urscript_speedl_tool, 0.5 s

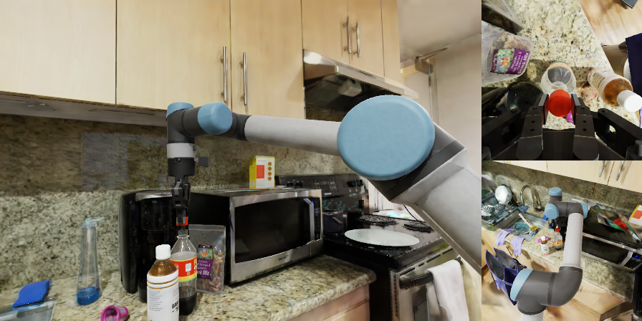R -161 115 666, 0 100 0, 2 0 -100, 28. Camera 296, 0 -5 100, 100 2 0

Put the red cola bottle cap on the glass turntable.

speedl(in_tool([0.218, -0.028, -0.074, 0.00, 0.00, 0.00]), a=5)
rq_move(255)
